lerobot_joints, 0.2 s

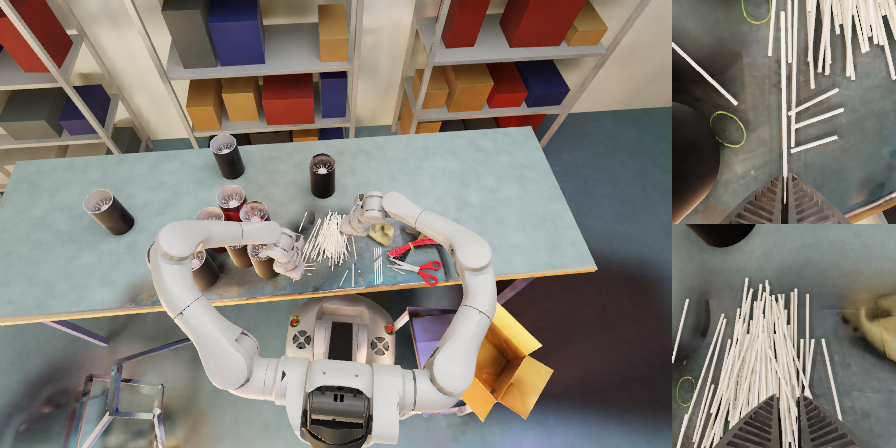R joints 9 -29 -106 -83 163 -29 -52, 580 10 80, 21 25 -95, 0 -97 -25, 15. L joints -39 45 147 -119 -153 30 40, 410 188 34, 8 -2 -100, -24 -97 0, 2. Camera -99 10 1364, 49 3 -87, 7 -100 1
{"right_j1.pos": 9.1, "right_j2.pos": -29.1, "right_j3.pos": -106.0, "right_j4.pos": -82.8, "right_j5.pos": 162.8, "right_j6.pos": -29.5, "right_j7.pos": -52.0, "right_grip.pos": 12, "left_j1.pos": -39.0, "left_j2.pos": 45.4, "left_j3.pos": 147.3, "left_j4.pos": -118.7, "left_j5.pos": -152.7, "left_j6.pos": 29.9, "left_j7.pos": 40.3, "left_grip.pos": 1}

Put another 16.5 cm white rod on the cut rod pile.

{"right_j1.pos": 11.8, "right_j2.pos": -35.8, "right_j3.pos": -105.9, "right_j4.pos": -89.7, "right_j5.pos": 164.0, "right_j6.pos": -29.7, "right_j7.pos": -53.5, "right_grip.pos": 13, "left_j1.pos": -39.8, "left_j2.pos": 45.1, "left_j3.pos": 147.0, "left_j4.pos": -118.4, "left_j5.pos": -153.7, "left_j6.pos": 30.6, "left_j7.pos": 40.7, "left_grip.pos": 0}
